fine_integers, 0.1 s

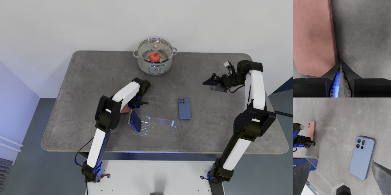R 415 -281 212, 22 71 -67, 15 -70 -69, 87. L 381 138 14, -5 30 -95, 1 -95 -30, 0. Camera -89 50 925, 52 0 -86, 0 -100 1
41481,-28094,21211,-23294,-754,-3322,8728,38139,13772,1436,-28345,-210,712,0

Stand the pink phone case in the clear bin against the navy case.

41478,-28079,21209,-23294,-753,-3321,8820,37730,15128,2567,-28262,-13,288,0
